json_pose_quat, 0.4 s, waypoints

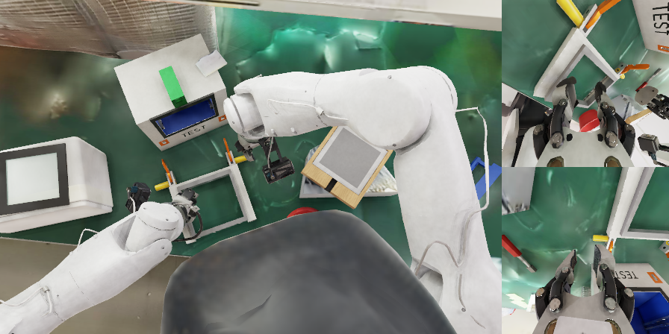R 407 -105 94, -11 -1 -99, -8 100 0, 31. L 337 98 86, 29 -25 -92, 65 -66 39, 32. Camera 179 -8 1038, 19 -7 -98, -34 -94 0
{"right": {"position": [0.407, -0.105, 0.094], "rotation": [0.053, 0.039, -0.998, 0.004], "gripper": 0.031}, "left": {"position": [0.337, 0.098, 0.086], "rotation": [0.176, 0.907, 0.373, 0.088], "gripper": 0.032}}

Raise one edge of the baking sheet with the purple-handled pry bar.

{"right": {"gripper": 0.032}, "left": {"position": [0.325, 0.158, 0.077], "rotation": [0.125, 0.967, 0.174, 0.136]}}
